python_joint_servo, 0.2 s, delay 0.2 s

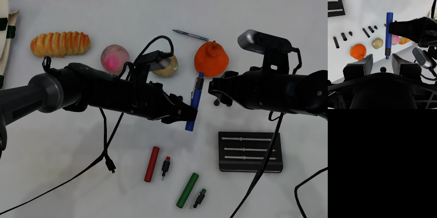R joints 22 91 -52 45 23 -10, 335 -87 232, 45 50 -74, -9 85 51, 38. L joints -26 116 -64 -83 46 68, 315 -21 175, 3 -83 -56, 52 49 -70, 14. Camera -1 6 841, 44 2 -90, 0 -100 -3
right.servo_j([0.375, 1.590, -0.906, 0.788, 0.399, -0.180])
right.gripper.move(0.038)
left.servo_j([-0.452, 2.019, -1.116, -1.444, 0.805, 1.187])
left.gripper.move(0.014)

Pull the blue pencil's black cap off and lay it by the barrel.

right.servo_j([0.391, 1.624, -0.931, 0.857, 0.357, -0.201])
right.gripper.move(0.040)
left.servo_j([-0.454, 2.031, -1.132, -1.436, 0.820, 1.275])
left.gripper.move(0.000)
